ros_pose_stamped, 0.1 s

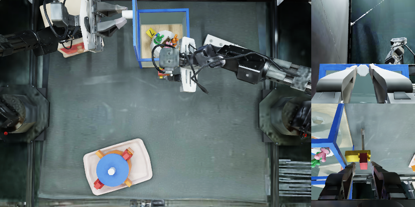R 136 -40 125, -2 61 -79, -100 -1 2, 29. L 248 77 281, 6 -87 49, -100 -6 1, 18. Camera 0 -2 870, 5 0 -100, 1 -100 0
right_pose: {position: {x: 0.1363, y: -0.0396, z: 0.1254}, orientation: {x: -0.670, y: 0.669, z: 0.235, w: 0.219}}
right_gripper: {position: 0.0287}
left_pose: {position: {x: 0.2480, y: 0.0771, z: 0.2810}, orientation: {x: 0.371, y: -0.345, z: 0.628, w: 0.591}}
left_gripper: {position: 0.0178}

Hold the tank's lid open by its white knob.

right_pose: {position: {x: 0.1321, y: -0.0560, z: 0.1558}, orientation: {x: -0.672, y: 0.663, z: 0.240, w: 0.228}}
right_gripper: {position: 0.0293}
left_pose: {position: {x: 0.2476, y: 0.0709, z: 0.2826}, orientation: {x: 0.383, y: -0.358, z: 0.618, w: 0.586}}
left_gripper: {position: 0.0000}
